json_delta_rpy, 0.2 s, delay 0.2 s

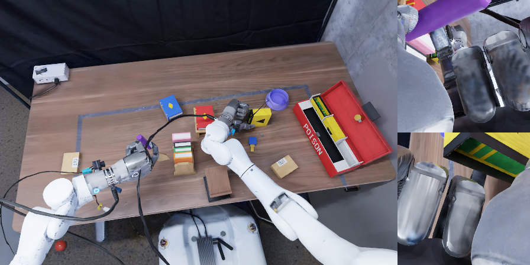R 614 -236 55, -7 -93 -35, -100 7 0, 53, tips -58 -134 241, -54 -197 241, -25 -147 137, -3 -149 134, 15 -155 126. L 487 184 230, 93 -20 -30, -9 -94 34, 14, tips -67 156 224, -70 181 226, -35 153 129, -16 156 127, 5 164 120. Camera 117 77 1038, 43 -8 -90, -18 -98 0

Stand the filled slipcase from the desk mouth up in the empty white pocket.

{"right": {"position": {"x": -0.2, "y": 0.6, "z": -0.1}, "grip": 0.00}, "left": {"grip": 0.00}}
